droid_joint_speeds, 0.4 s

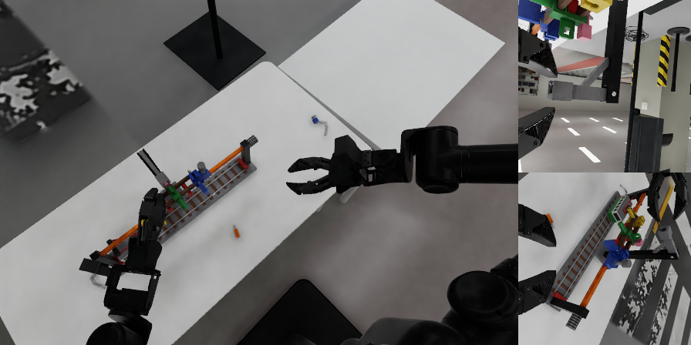R joints 138 -73 -109 -135 -77 7 5, 412 -275 267, 65 50 -57, 60 -80 -1, 31. L joints -52 45 -77 -90 156 6 -13, 606 12 293, 65 -76 -2, 4 1 100, 34. Camera 242 6 1053, 28 -27 -92, -69 -72 0

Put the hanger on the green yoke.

[0.00, 0.00, 0.00, 0.00, 0.00, 0.00, 0.00, 0.62, 0.01, 0.02, 0.00, -0.02, 0.00, 0.00, 0.00, 0.57]
